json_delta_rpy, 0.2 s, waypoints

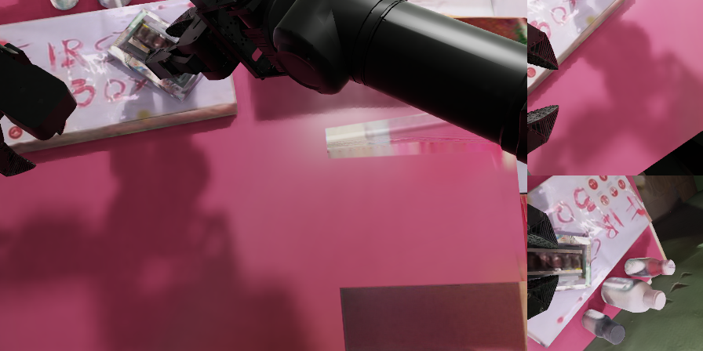R 589 133 76, 34 57 -75, 85 -53 -2, 33. L 432 253 121, -8 -13 -99, -85 53 0, 44. Camera 156 -7 856, 32 1 -95, 3 -100 0

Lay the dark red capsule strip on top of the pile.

{"right": {"position": {"x": 0.6, "y": -1.7, "z": 1.7}, "rotation": {"roll": -0.1, "pitch": 0.1, "yaw": 0.1}, "grip": 0.36}, "left": {"position": {"x": -0.1, "y": -0.2, "z": -0.1}, "rotation": {"roll": 0.2, "pitch": 0.5, "yaw": -0.1}}}
